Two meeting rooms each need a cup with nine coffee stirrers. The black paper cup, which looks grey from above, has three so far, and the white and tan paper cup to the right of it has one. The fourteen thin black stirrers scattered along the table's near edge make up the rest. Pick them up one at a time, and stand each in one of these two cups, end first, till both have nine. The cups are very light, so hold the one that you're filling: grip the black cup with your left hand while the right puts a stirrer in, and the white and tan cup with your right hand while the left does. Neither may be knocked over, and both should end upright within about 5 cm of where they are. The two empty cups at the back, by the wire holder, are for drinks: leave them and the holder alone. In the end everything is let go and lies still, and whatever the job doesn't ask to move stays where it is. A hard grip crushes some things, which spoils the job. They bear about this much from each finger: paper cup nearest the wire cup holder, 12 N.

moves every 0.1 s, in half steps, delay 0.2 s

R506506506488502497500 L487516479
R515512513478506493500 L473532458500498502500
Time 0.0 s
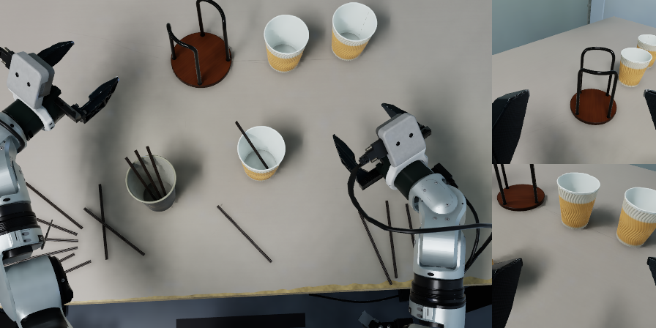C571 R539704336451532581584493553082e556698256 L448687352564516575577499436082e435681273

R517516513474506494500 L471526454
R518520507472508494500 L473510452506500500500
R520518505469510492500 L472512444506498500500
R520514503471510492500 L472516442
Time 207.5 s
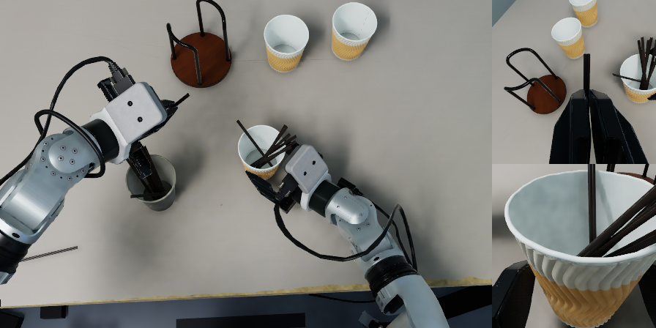C571 R504725330425525561563500578062e552697261 L479679331564548559553528420003e425662268

L579490511514500467498e536556526
L571488510514500471499
L569486508516496469499
L576494501514496465498
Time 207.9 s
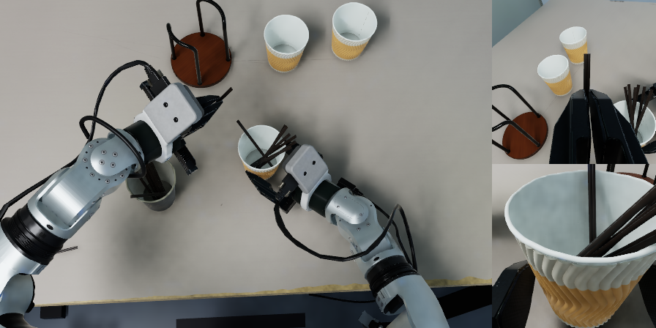C571 R504725330425525561563500578062e552697261 L492680333573533561557521420003e430670272

L564498496510498469499
L556508492508496471498
L557526488506492470499
L553524487506494472499
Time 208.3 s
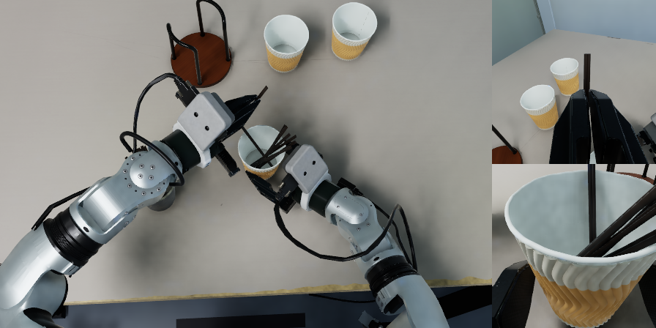C571 R504725330425525561563500578062e552697261 L504680334575516564562514423003e436679274

L525534488505490482499
L499550490503488490498
L495562486501488490498
L501540488503492492498
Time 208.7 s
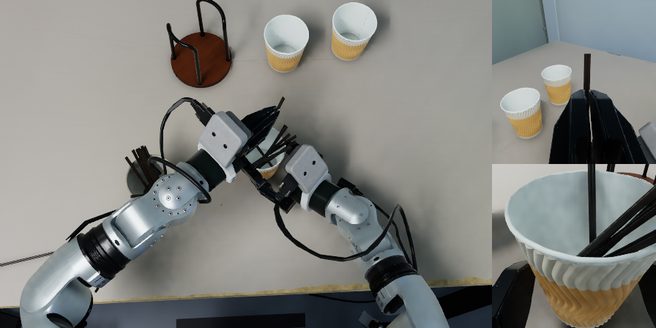C571 R504725330425525561563500578062e552697261 L509688333572506569569505427003e441688272

L505530488504494496498
L507528486504496498498
L507530484502496498498
L507522486
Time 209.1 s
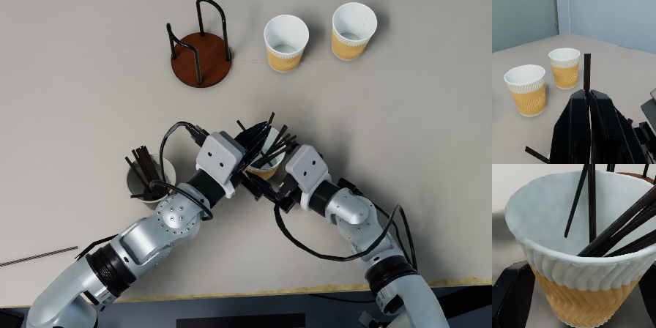C571 R504725330425525561563500578062e552697261 L507698332567504574574502433003e442694267

L509516487504500498498
L511512487504500498498
L513510487
L511508487502500498498
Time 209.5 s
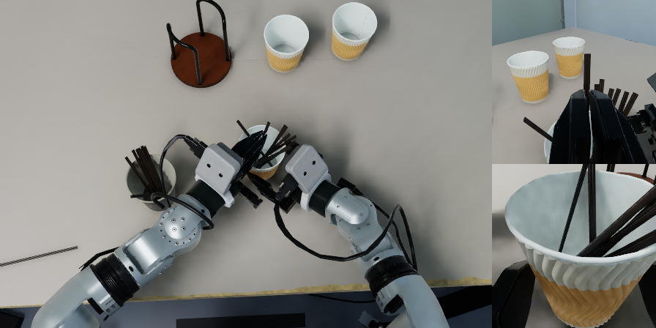C571 R504725330425525561563500578062e552697261 L506703331564504576576502435003e442697265

L511508487
L511510485
L513504487
L515498489
